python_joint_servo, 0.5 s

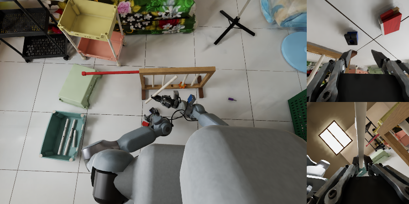R joints -45 71 -28 57 69 12 -64, 373 134 275, 18 95 26, 78 3 -63, 15. L joints 58 -62 32 -97 104 18 80, 323 159 74, 46 31 -84, -64 77 -7, 60. Camera 75 114 1201, 28 1 -96, 6 -100 0
right.servo_j([-0.789, 1.238, -0.495, 1.003, 1.211, 0.211, -1.118])
right.gripper.move(0.015)
left.servo_j([1.019, -1.081, 0.560, -1.696, 1.812, 0.323, 1.389])
left.gripper.move(0.060)

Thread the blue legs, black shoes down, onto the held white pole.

right.servo_j([-0.721, 1.222, -0.507, 1.012, 1.209, 0.134, -1.163])
right.gripper.move(0.000)
left.servo_j([1.002, -1.202, 0.503, -1.638, 1.848, 0.265, 1.480])
